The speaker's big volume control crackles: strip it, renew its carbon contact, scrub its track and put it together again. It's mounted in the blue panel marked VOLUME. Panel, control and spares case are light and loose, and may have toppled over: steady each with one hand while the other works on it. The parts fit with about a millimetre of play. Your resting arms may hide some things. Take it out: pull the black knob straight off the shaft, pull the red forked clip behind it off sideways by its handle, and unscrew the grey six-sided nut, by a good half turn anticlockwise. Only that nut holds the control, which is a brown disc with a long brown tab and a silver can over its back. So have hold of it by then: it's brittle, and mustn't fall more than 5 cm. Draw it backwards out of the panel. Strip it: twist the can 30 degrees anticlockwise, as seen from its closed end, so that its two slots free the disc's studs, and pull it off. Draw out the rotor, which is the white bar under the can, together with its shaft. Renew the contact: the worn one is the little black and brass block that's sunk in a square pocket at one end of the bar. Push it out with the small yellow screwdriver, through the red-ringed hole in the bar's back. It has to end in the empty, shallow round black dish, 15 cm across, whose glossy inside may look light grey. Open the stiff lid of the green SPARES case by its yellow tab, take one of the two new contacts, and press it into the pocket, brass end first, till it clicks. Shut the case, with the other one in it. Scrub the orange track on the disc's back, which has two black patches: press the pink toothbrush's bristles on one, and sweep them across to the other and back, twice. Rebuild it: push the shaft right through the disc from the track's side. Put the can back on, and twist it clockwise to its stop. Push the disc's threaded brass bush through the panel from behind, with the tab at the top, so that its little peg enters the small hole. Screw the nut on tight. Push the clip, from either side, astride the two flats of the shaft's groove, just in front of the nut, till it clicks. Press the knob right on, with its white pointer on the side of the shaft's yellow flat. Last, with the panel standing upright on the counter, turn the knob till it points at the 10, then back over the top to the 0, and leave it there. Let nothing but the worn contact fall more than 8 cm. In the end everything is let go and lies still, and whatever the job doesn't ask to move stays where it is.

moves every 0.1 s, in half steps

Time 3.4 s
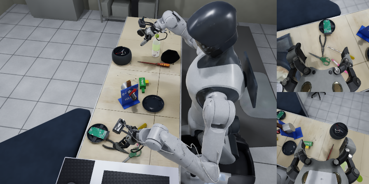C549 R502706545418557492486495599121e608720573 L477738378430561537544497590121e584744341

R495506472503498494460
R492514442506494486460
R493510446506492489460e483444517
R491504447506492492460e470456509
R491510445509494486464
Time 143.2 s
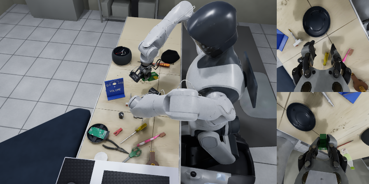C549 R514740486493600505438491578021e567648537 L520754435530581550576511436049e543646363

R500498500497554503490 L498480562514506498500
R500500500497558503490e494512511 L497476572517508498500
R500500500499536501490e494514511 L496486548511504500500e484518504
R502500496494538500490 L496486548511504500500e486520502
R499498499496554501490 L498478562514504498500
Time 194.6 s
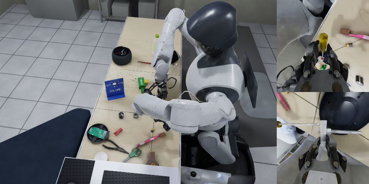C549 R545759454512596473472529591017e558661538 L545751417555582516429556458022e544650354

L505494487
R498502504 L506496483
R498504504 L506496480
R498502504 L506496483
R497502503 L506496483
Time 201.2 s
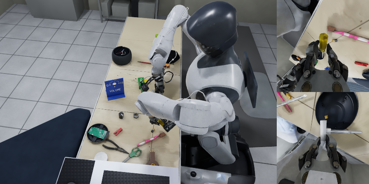C549 R539752462513595473474529592017e563658543 L535751412533594511425533443022e551645351

R454454544500508503490 L466494505485488517490e502486517
R471472528e516500520 L479496504491494511490
R487490510e504508513 L473494506491492514490
L456492503482484522490
L472492505481458512490
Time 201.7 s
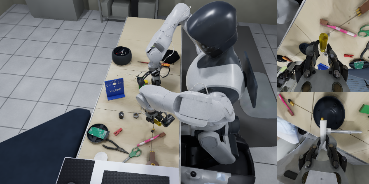C549 R534747466510596473477529593017e566657546 L527750413519598503432515428022e551641356

L491496503483432502490
L499500499484422498490
L500500497485422495490
L500500497485422495490
L497500500486422497490
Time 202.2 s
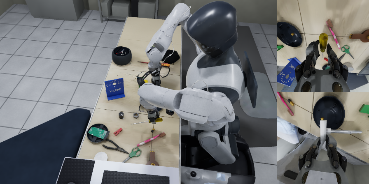C549 R534747466511596473477529593017e566657546 L525750412519598501499501400022e552640358

L499500501486424497490
L499500501486422497490
L480516502487450510490e499478542
L462530503485476519490e495468576
L453536497481484524490
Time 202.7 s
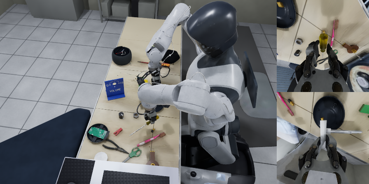C549 R534747466511596473477529593017e566657546 L519754413511599497546492411022e550637367

L453538500482484525490
L455540502485482525490e489488587
L456538500485484525490e489494587
L453540497485484525490
L459540500488484525490
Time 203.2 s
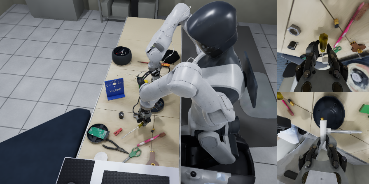C549 R534747466511596473477529593017e566657546 L507763414488598485561495421022e547637385

L476526498493490515490
L490528498496496507490
L486532500497496506490
L493532498
L493520498500498503490
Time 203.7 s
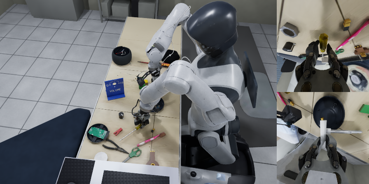C549 R534747466511596473477529593017e566657546 L504770414483597481564497423022e543641393

L496518498
L499518499
L500516497
L497512497
L497510497e490512493
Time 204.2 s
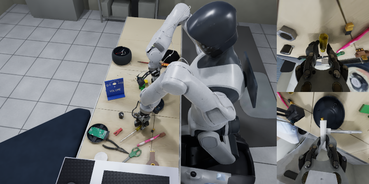C549 R534747466511596473477529593017e566657546 L504774413482597481565497424022e540643394

L496512498e489512494
L497512500
L496510501
L497504500
hold
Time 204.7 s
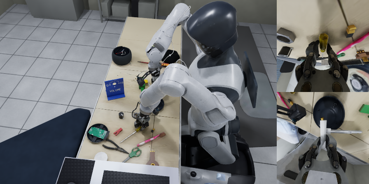C549 R534747466511596473477529593017e566657546 L504776413483597481565497424022e539645393

L497500500499500501524
L497500500499500501524
L497500500500500500519
hold
hold
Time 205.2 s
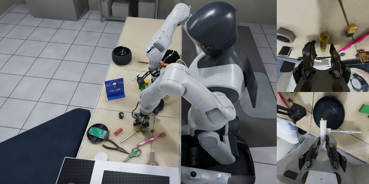C549 R534747466511596473477529593017e566657546 L504776413482596481565497424044e539644393

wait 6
L503474503
L504448504
L508444506509498497487
L513452502514496492487
L517476492520494486492
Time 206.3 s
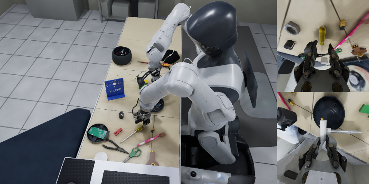C549 R534747466511596473477529593017e566657546 L506766414487598487566499425033e544639385

L519494488524492482500e498508411
L522504482525490479500e495520408
L523506486526488478500
L522506485525488479500
L519506485525490479500
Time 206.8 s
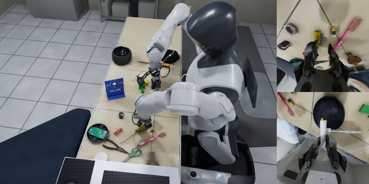C549 R534747466511596473477529593017e566657546 L512767410507599509572502430032e544643365

L520504484523490478500
L519504485523488478500
L510504490513494488500
L507504490510494488500
L513502493513494485500
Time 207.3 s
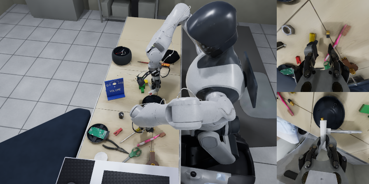C549 R534747466511596473477529593017e566657546 L516768407521594526576500436032e545649355

L510504490514494486500
L506502494509496492500
L504502493506496492500e496498507
L509502495507498490500e494498508
L507504490507498490500
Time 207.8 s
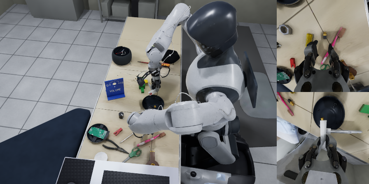C549 R534747466511596473477529593017e566657546 L518768406529589534578498438032e545651352

L507504493510496490500
L506502494507496493500
L503502497e496498507
Le495494513
hold
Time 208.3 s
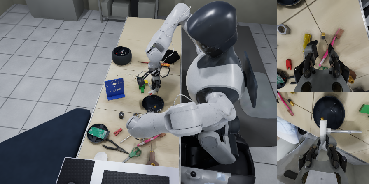C549 R534747466511596473477529593017e566657546 L520769404532586538579497439032e544653352

hold
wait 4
L504512507501502499500
L510524513
L514526514
L511522512
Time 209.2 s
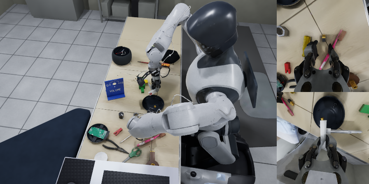C549 R534747466511596473477529593017e566657546 L520773407532586539579498439032e542654353

L510518510
L510514507
L508512506
L507508504
L506508506
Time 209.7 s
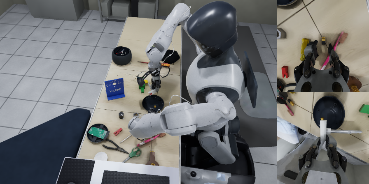C549 R534747466511596473477529593017e566657546 L522776408533586539579498439032e540656354

L506510506
L506512506
L504508504
L503504503
hold
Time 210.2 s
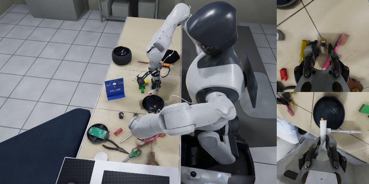C549 R534747466511596473477529593017e566657546 L522777409533586539579498439032e539657354

L501500501500502500468
L503500500500502500468
L501500499500502500481
L501500499500500500491
L500500500499500499491
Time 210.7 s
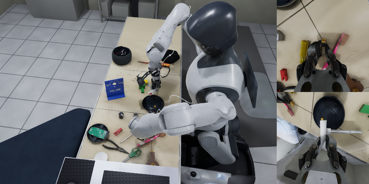C549 R534747466511596473477529593017e566657546 L522777409533586539579497438010e539657355

L500500500499500499491
hold
hold
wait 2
R500500500496468510490 L501472501
R500500500491436520490 L500444503503502500491
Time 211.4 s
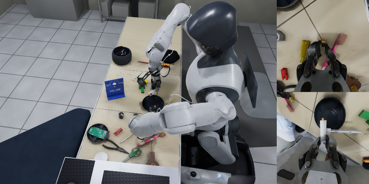C549 R534747466510595472460530586017e566657546 L523774409534586538578496438010e540656355

R501500501492428521490 L492442524511512503491
R500500503494428522490 L486454538518520505491
R500500500492428524490e495524515 L483464549522526506491
R501500499491428522490e494532520 L482472553525526506491
R503516494478452512490 L484476556525526506491
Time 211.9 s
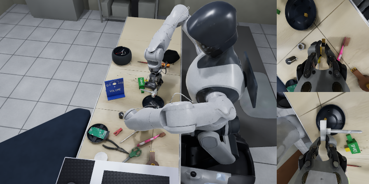C549 R534748467509595470411521540017e566662549 L520763421539580546564512424010e540655355

R500534494469476502490 L485478553524526508491
R500544497465484498490 L485478553524526508491
R500544497466486499490 L483478555525526506491
R499538499465486501490 L483476555527524508491
R499534499465486501490 L485476553527524511491e481528512
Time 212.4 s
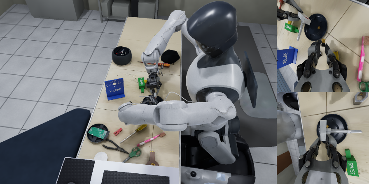C549 R533757466514582444405527515017e567676558 L516757435545571554544535417010e535660360

R497526500466488502490 L485476553527524511491e481530512
R497520497465488503490e516570529 L484476556528522509491
R496508496464490506490e518570527 L485478553528520509491
R496502496464492506490 L486478552528520509491
R499500499477496502490 L491488531517512506491
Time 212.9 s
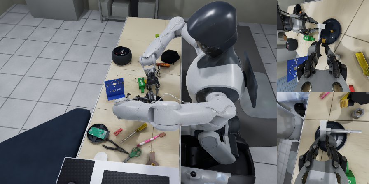C549 R532760466518563424403523496017e570690564 L512750449551560562525558423010e530666365

R499498499482496501490 L499492528511510506491
R499490496477494505490 L503490533514510506491
R496492498479496504490 L505490534514510506491
R499496499487498501490 L504496518508506503491
R497496497489498503490 L510500510
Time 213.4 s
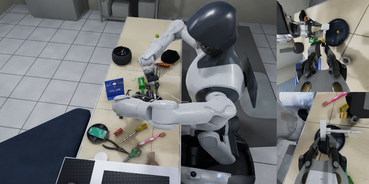C549 R532759465519551416402518489017e572697565 L513748455552557564518566427010e529669368

R500494497487498504490 L515502507
R499496499489498503490 L517502509
R500496500490498501490 L513500507
R499494499491498503490 L511500506
R499496499491498503490 L511500506501502501491
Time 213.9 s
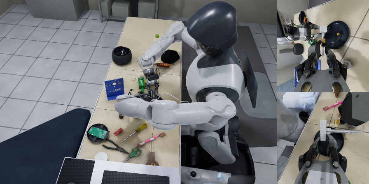C549 R532758465519544413402514485017e573700566 L516749457553557563517566427010e529669368

R499496499491500503490 L511498506
R499496499493500501490e497494500 L510498507e500506492
Re494490497 L507498504e500506492
hold
hold
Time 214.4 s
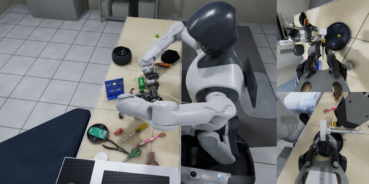C549 R531757465519541411402513485017e573700566 L518749458553556563517566427010e529669367

hold
L506500500500500497491
L510498502497500494491
L511496503493500493491
L510494504494502494491
L506496503
hold
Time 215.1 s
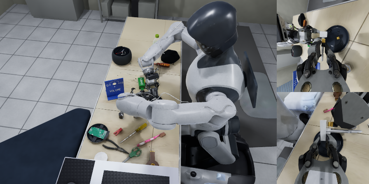C549 R531757465519541411402513485017e573700566 L520749458556556561519563425010e529669368

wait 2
L500498500501498499491
L501496501500496497491
L503498500
L504498499
L506498500
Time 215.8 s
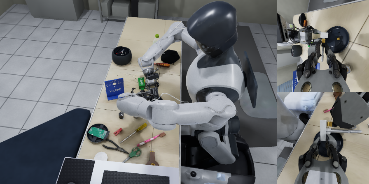C549 R531757465519541411402513485017e573700566 L520748459555556562521563425010e529669367

L506498500
L506500500
L504500499
L506498500
L506498500
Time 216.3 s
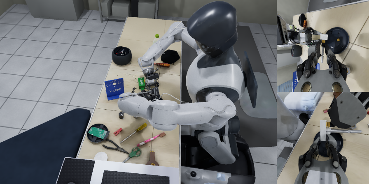C549 R531757465519541411402513485017e573700566 L522748459555556562521563425010e529668367

L504498499
hold
hold
hold
L503498500
L506498500
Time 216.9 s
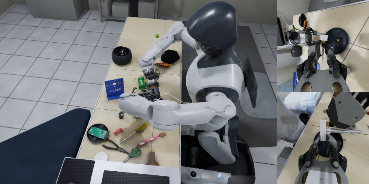C549 R531757465519541411402513485017e573700566 L522748459555556562521563425010e529668366

L508498500
L508498500
L511498500
L513498502
L508500500
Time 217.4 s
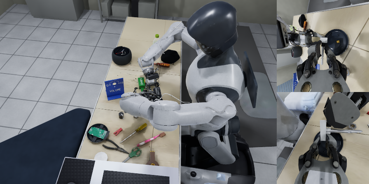C549 R531757465519541411402513485017e573700566 L524748459555556562521563425010e530667366

hold
L503500500500500500517
L503500500500500500517
L503500500501500499513
hold
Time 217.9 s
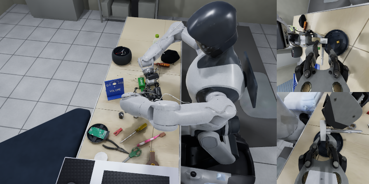C549 R531757465519541411402513485017e573700566 L524748459555555562521563425025e530667366

hold
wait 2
L492498497
L483498494
L480500494
L490502496
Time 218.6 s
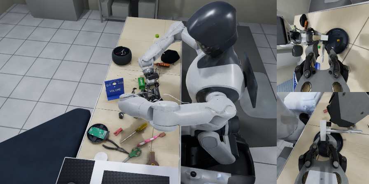C549 R531757465519541411402513485017e573700566 L522747458555555563522564426025e530668366

L493502496
L492502494
L489502494
L490502496
L490502496
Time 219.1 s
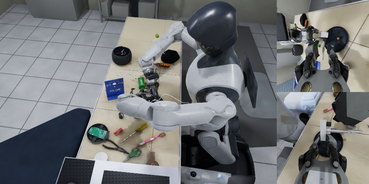C549 R531757465519541411402513485017e573700566 L519746457555555563522564426025e529668366

L494504497
L499504499
L501504499
hold
hold
hold
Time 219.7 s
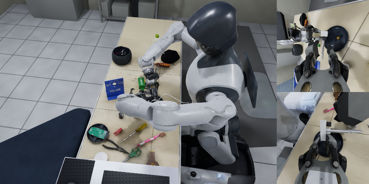C549 R531757465519541411402513485017e573700566 L519747457555555563522563426025e530668366

hold
hold
L501510472489496500516
L501520443479492501516
L498512458486494502510
L500510456486492502500
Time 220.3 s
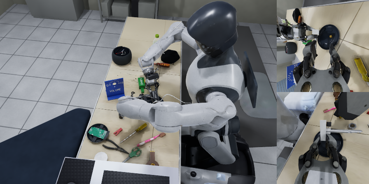C549 R531757465519541411402513485017e573700566 L519750449552562558524555420041e532665362

L500516442479488501500
L500516439480490500500
L499516441482490501500
L499520435479486504500e525492457
L501516441482488504500e525494460
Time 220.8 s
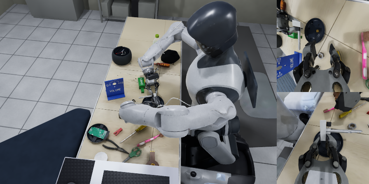C549 R531757465519541411402513485017e573700566 L519756432546573550533538414041e537661355

L501512443483488502500
L500516436479486504500
L500514442482488504500
L501510441483486502500
L500512434482484504500
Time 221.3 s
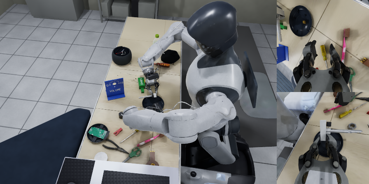C549 R531757465519541411402513485017e573700566 L519760416539583541542524413041e543658348

L500510442483486505500
L501508443483486505500e531496465
L502506435482484504500e535496464
L501504443486486505500
L501502443484486507500
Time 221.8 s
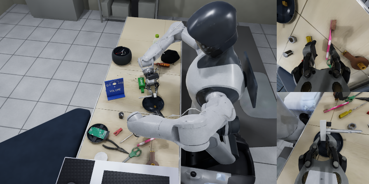C549 R531757465519541411402513485017e573700566 L519763400530590531553511416041e551656340

L502502435481484507500
L500502445486486505500e527472496
L500498445487484507500e528464504
L502496432480482508500
L503496442484486507500
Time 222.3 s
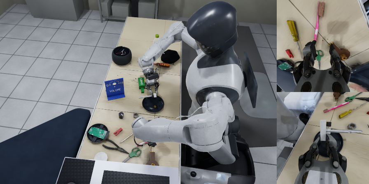C549 R531757465519541411402513485017e573700566 L519763383521596519564502423041e560650338

L501496446487484507500
L502494435484482510500e529458516
L501494446488484508500e520450530
L503492436484484507500
L502494438486482508500
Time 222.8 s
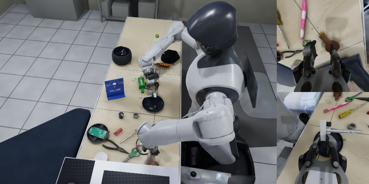C549 R531757465519541411402513485017e573700566 L519762367512599509575497434041e566643340

L501494446487484510500e521470519
L502496470494492506500e506472527
L505496473493494504500
L502498473493492504500
L501498475494492506500
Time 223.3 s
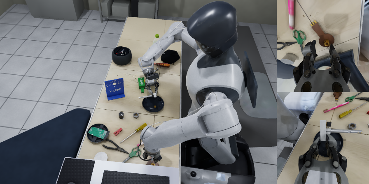C549 R531757465519541411402513485017e573700566 L519761358506600502580497440041e569638343

L500498480496494504500
L502498484497494503500e501486516
L500498486e500486517
L503498486496496501500
L500500489
